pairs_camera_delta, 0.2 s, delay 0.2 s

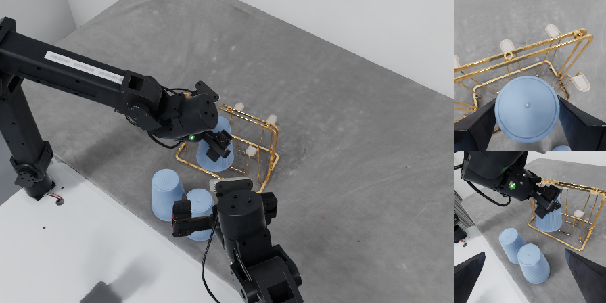R -25 80 779, -32 -38 87, 94 -6 33, 98. L -21 -39 934, 50 6 87, 66 62 -42, 64. Camera 896, 1 -58 -82

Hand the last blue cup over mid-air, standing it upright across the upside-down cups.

R: position x=+0 y=-12 z=-1 rotation rx=+0.6 ry=-5.0 rz=+8.4 grip=+1 | L: position x=-4 y=-38 z=-58 rotation rx=+0.0 ry=+0.0 rz=-0.5 grip=-40
